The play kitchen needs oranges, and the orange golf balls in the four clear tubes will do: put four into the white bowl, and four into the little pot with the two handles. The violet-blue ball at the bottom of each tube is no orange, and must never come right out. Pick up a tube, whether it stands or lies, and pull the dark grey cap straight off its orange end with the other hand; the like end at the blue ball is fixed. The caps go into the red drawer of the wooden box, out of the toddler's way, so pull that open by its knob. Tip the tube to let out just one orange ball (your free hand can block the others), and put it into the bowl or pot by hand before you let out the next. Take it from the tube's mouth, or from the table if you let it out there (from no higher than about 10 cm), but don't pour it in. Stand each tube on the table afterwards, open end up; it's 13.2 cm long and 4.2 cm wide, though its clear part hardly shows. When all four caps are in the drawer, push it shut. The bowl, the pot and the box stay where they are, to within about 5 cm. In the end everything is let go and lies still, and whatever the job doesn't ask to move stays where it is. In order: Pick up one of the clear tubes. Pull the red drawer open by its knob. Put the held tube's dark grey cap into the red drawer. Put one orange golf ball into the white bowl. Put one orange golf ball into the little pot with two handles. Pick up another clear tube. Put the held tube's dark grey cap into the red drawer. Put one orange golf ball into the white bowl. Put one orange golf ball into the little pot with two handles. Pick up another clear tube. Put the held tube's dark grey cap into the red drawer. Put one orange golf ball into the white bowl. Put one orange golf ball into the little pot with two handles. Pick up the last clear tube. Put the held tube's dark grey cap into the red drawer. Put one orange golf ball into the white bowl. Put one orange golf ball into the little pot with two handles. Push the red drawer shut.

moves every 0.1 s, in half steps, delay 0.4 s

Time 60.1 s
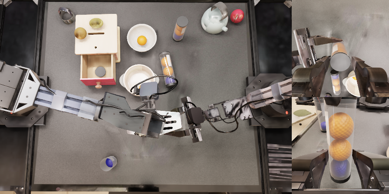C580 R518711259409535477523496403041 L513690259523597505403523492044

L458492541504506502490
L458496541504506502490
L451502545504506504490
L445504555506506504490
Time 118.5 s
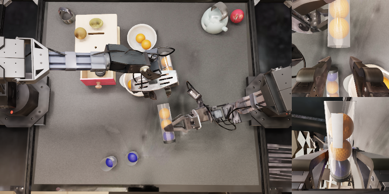C580 R518711260403509478494401485041 L517712284529593478404527488036

R500466500464502494490 L502496502
R500468502465504492490
R498468506465504492490
R498468504465504492490
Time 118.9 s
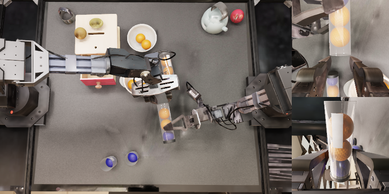C580 R518708259403510478489401502041 L517712282529593478404527487036

R500478506478502495490
R500486504490502499490
R500492504
R500494506
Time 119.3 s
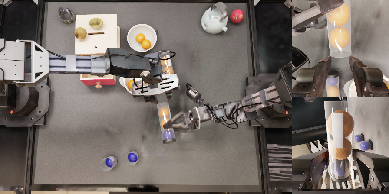C580 R518704259403510478485403521041 L517712282529593478405527487036

R500494504
R500492504
R500494504
R500496502
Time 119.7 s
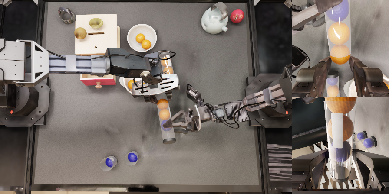C580 R518702259403510477484405527041 L517712282529593479405527487036

R500498504 L500500498500502500464
R500498504 L500498500498500500464
L498500500500500502465
R498498504 L500498500500500500465
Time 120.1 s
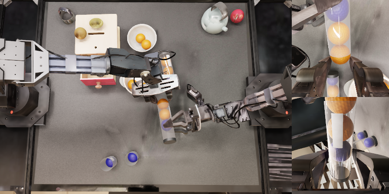C580 R518702259403510477484405528041 L517712282529593479405527487036

L500500500500502500465
L501500510
L497504516
R500512500516498505490 L497504522
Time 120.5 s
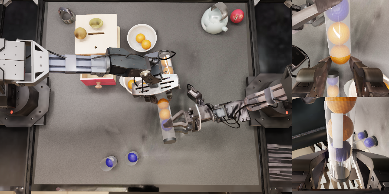C580 R518702259403510477484405528041 L517712282529593478405527487036

R502524494533496508490 L495506522
R504532492541496510490 L497506518
R504532494537496508490 L495508512
R504528492530496506490 L496506506
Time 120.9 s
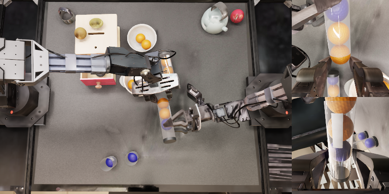C580 R518702260403509478485405527041 L517712283529593478405527487036

R501518490518496503490 L496508504
R501518490516496501490 L496508500
R502518492516496503490 L496506502
R502518492516496503490 L496508502
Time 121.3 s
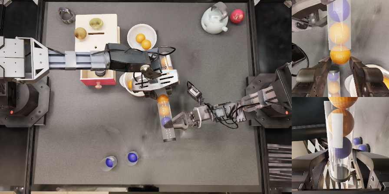C580 R518706260403509479490401504041 L517711286530593478405527487036

R500516492516496503490 L496508502
R500518492518496503490 L496506500
R500516492514496503490 L496506500
R500512494508498502490 L498504502
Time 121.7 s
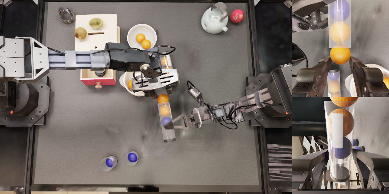C580 R519708260403509478492400495041 L517711286530593478405528487036

R498508494
R496504494
R498506494
R498504492
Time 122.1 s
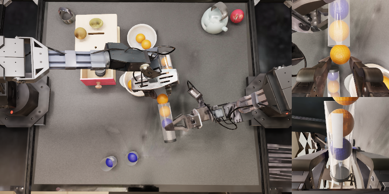C580 R519710260403509478494401487041 L517712287530593478405527487036

R496504494
R498502492
R500504496
R500502496
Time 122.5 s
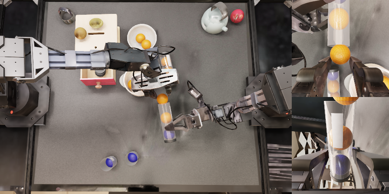C580 R519710260403509478494401486041 L517712287529593478405527487036

R500500496
R500500494
hold
hold
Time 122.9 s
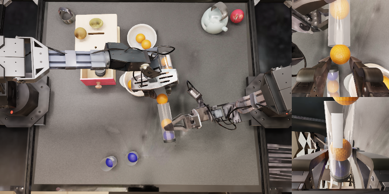C580 R518710260403509478494401486041 L516712287529593478404527487036

hold
L497498518502498502490
L494496536504496504490
L488492563506494506490
L487488585508490508490
L485484593510490507490
L492488565506492506490
L490490561506494506490
L484488567506494508490
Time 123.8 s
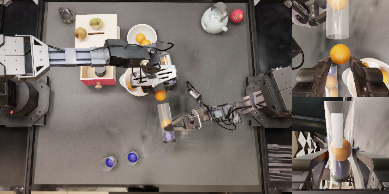C580 R518710260403509478494401486041 L515712292526594480404524487036

L481486583507492510490
L486488571506492506490
L486490569506494508490
L484488573506496508490
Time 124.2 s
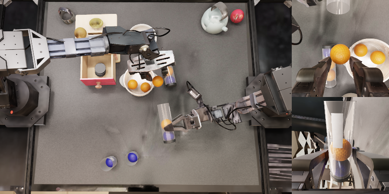C580 R518710260403509478494401486041 L512711305522597485403519484036

L481486583507494510490
L484488569504494506490
L482488569504494508490
L482490571505494510490
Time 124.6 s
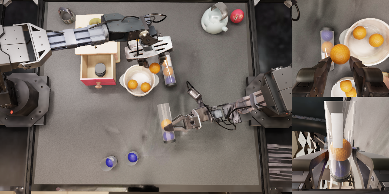C580 R518710260403509478494401486041 L509709316517598489403515482036

L479492583507494512490
L482490569506494506490
L482492569504494506490
L480496573505496510490
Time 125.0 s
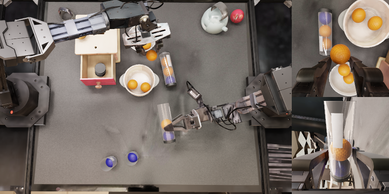C580 R518710260403509478494401486041 L506708328512599492403510479036

L475498584505496512490
L480498567504496508490
L483516557502496506490
L489534551502498508490
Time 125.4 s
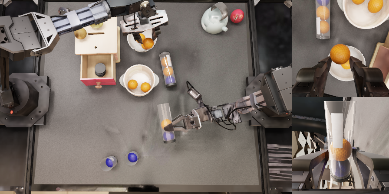C580 R518710260403509478494401486041 L503708338508600494403506477036

L496546532502498506490
L499548516
L502540506
L498538502
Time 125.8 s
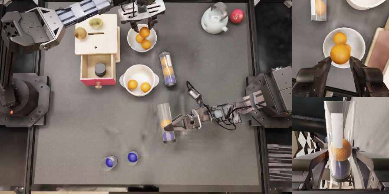C580 R518710260403509478494401486041 L500712349501600495403500476036

L496522502
L496508502
L496500500502498502514
L496500500502498502511
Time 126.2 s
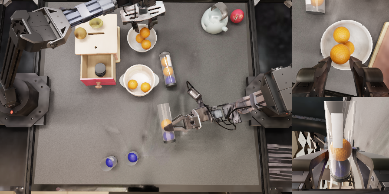C580 R518710260403509478494401486041 L500720351501600496403500475036

L496500500500500502508
hold
hold
hold
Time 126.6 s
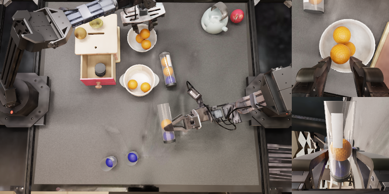C580 R518710260403509478494401486041 L500721351501600496403500475041

L498484500
L496466500
L500446496500500496490
L504424492502500492490
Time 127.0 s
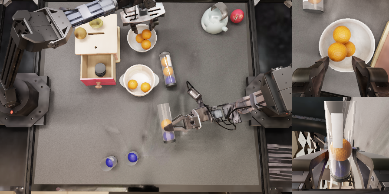C580 R518710260403509478494401486041 L500721352500600496403499475046

L516432467503500486495
L529454440501502482500
L533478420499504480500
L524486436499504486500
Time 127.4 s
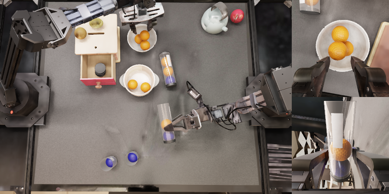C580 R518710260403509478494401486041 L498717350498600495403497475037

L522486439497502486500
L522486437497502484500
L526488426497502484500
L523488441497504486500
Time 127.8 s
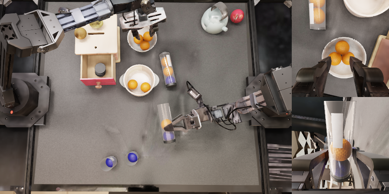C580 R518710260403509478494401486041 L503714339506600494403504477036

L522488437495504486500
L524488432495504486500
L526490424495504484500
L522488437495504486500
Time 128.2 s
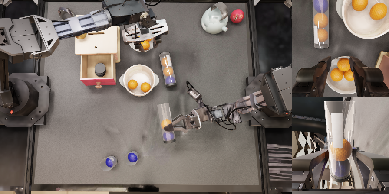C580 R518710260403509478494401486041 L506714328512599492403510479036

L522486437495504486500
L522488433493504486500
L526488424493504486500
L520488437493504488500
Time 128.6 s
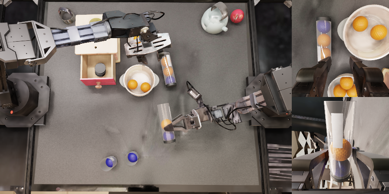C580 R518710260403509478494401486041 L510715316518598489403516481036

L518486437493504488500
L520486431493504488500
L524484426493506488500
L518486439493506490500
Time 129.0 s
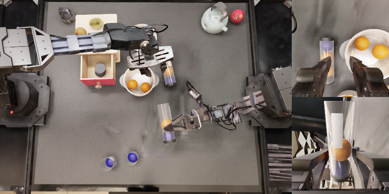C580 R518710260403509478494401486041 L512715306522596485404520483036

L513484447496506492500
L510482459496504494500
L510482461498504494500
L508482471498502494500
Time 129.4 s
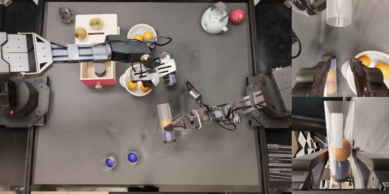C580 R518710260403509478494401486041 L516715293526594480404524486036

L507482476
L507478480
L505482480
L505480482
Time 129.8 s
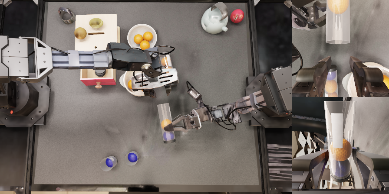C580 R518710260403509478494401486041 L516715286527594478404525488036

L505482488
R500496500496500498490 L506484494
R500492500490500497490 L506484498
R500488498486500497490 L506484502
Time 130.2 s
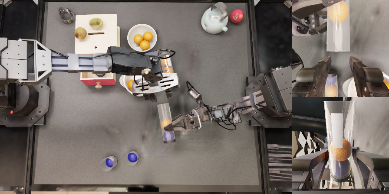C580 R518710260403509478494401486041 L517714284527594478404525487036

R500482500484502499490 L504484500
R500486502488502499490 L506484500
R500490500494500498490 L504486498
R502492500 L502494500
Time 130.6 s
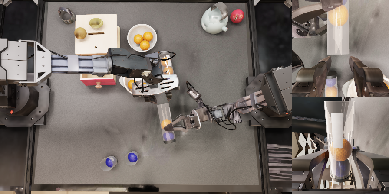C580 R518710260403510478492401489041 L517714283527594478404525488036

R502494500 L502494498
R502494502
R502496502
hold
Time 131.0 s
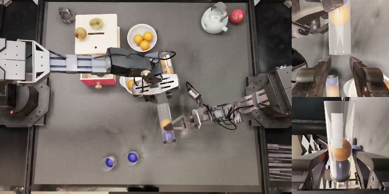C580 R518709259403510478491401495041 L517712283529593478404526487036

hold
hold
hold
hold
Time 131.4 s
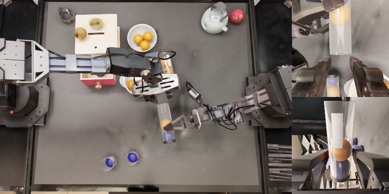C580 R518708259403509478491400496041 L517712283529593478404527487036

R498490502488502497490
R498480500474504494490
R498476502467504492490
R498476502467502492490
R498476500469502492490
R496476504469504492490
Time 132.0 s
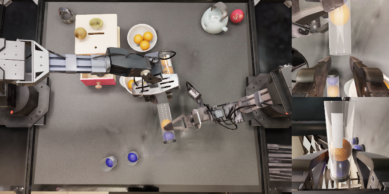C580 R518707259403510478489401504041 L517712283529593478404527487036

R498486504480502495490
R498496502492500498490
R498502504
R496500506
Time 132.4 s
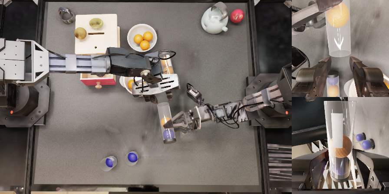C580 R518702259403510477485404525041 L517712282529593478404527487036

R498502506
R496502506
R496500506
R498500506
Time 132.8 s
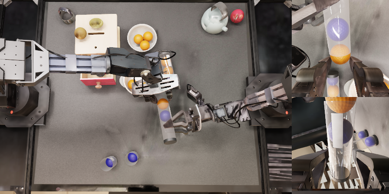C580 R518701259403509477484405528041 L517712282529593478404527487037

R498500504 L502500500500500500464
R498502504 L500502500500500500464
R498502504 L502500500500500500465
L500502500500500500465
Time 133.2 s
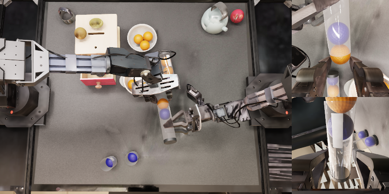C580 R518701259403510476484405528041 L517712282529593478404527487037

L500500500500500500465
L498502508
L499502516
R502514498516500503490 L497504520
R504524492533498508490 L497506520
R503528490539496510490 L497504516
R505524486535494508490 L497504510
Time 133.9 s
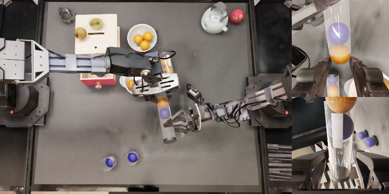C580 R518701260403510477484405528041 L517712283529593478404527487036

R505520484528494506490 L494506508
R503512484516494505490 L494504506
R503510486514494505490 L494504504
R503510486514494505490 L494506504
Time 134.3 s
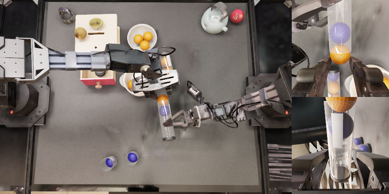C580 R518706261403510479488401508041 L517712286530593478405527487036

R501510486516494505490 L496506504
R501510488514496503490 L494506504
R501510486514496503490 L494506504
R501510488514496503490 L496506506
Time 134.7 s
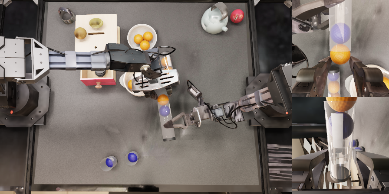C580 R518708261403509479491400497041 L517712286530593478405527487036

R499504488508496504490 L496504504
R501502486504496502490 L496506504
R501500486 L496506504
R501498486 L498504504
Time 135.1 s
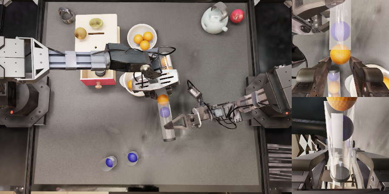C580 R519710261403510479492401488041 L517712286530593478405527487036

R501498486
R501498486
R501498486
R501498488
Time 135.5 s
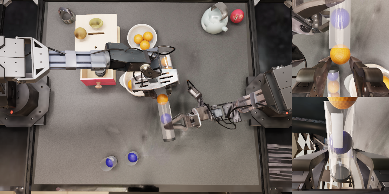C580 R519711261403510479493401486041 L517712287529593478405527487036

R502500492
hold
hold
hold
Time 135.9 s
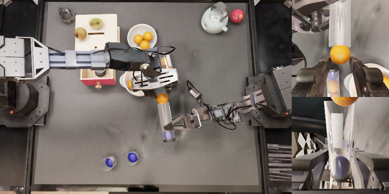C580 R519710260403510478493401486041 L517712287529593478405527487036

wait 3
L495500510500488508490
L491500521501478514490
R500500500526496506490 L486496527503470520490
R500500500555494513490 L486492533505466522490
R500500502583492521490 L482490537507464522490
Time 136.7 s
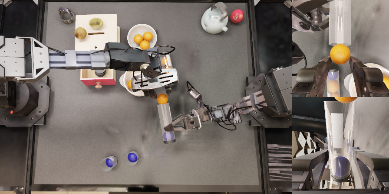C580 R518710260403509478494401486041 L516712287528594479404526486036

R500500504600492526490 L478488537507462522490
R500496504602492526490 L476488537507462522490
R498498504598494524490 L476488537509462521490
R488502493567494518490 L474490534511462521490
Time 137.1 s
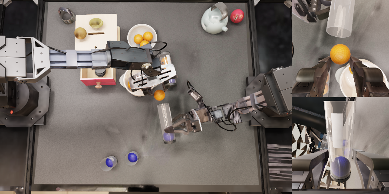C580 R519711259403510477501410456041 L512712292518597485406513467036

R477504483541492512490 L472490534513464521490
R462508470533490508490 L470492532513464519490
R454508465535490510490 L468492532515464519490
R451512459537490510490 L468498530517464519490
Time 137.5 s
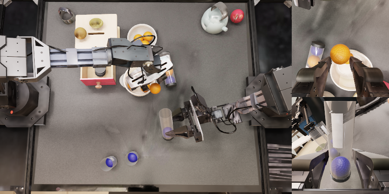C580 R518711259403509477516454413041 L507711297507600493415502447036

R451512457537490510490 L466504530517464519490
R450520459535490510490 L479520521517470515490
R450524459531490510490 L489534515515474513490
R464530470516492507490 L500546504509486510490
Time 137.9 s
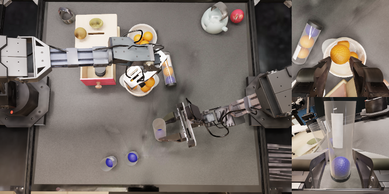C580 R511712253404509474524476406041 L501710303495600502429498429036

R479532481506496504490 L508550496504494504490
R490528493 L512540493
R496524496 L508534496
R498512498 L500522496
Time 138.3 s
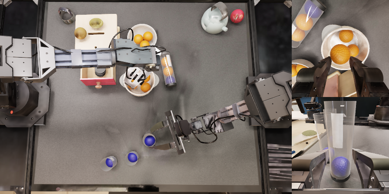C580 R502717247405509470530497405041 L498716306485599509442498419036

R500504500 L498512496
R502504498 L496508496502498504514
R502506500 L496506496502498504510
R502506498 L498504494502500502508
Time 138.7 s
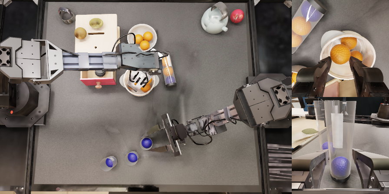C580 R501721246405508469531498405041 L500721306486599509442499419036

L500502494
L500500496
L498502496
R502506500498500498523
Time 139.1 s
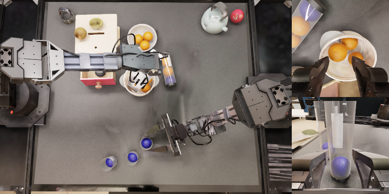C580 R501721246405508469531498405041 L499722306486598510442499418045

R500502500498500498523
R500502500498500498520
R500492500
R498492500
